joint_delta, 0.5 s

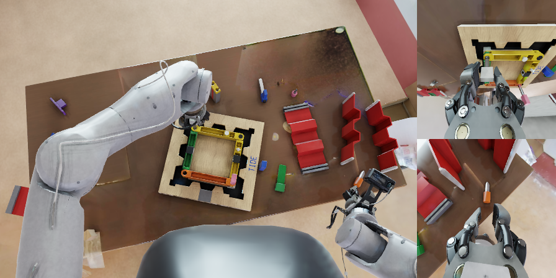R joints -25 -4 -22 -121 42 46 -39, 318 -444 50, 60 -36 -71, -52 -85 -1, 25. L joints -5 -82 21 -53 -25 31 -65, 506 73 115, -1 0 -100, -16 -99 0, 28. Camera 190 16 1005, 28 1 -96, 4 -100 0

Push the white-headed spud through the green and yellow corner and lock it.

R500500500500500500500501 L490495522497542370486472
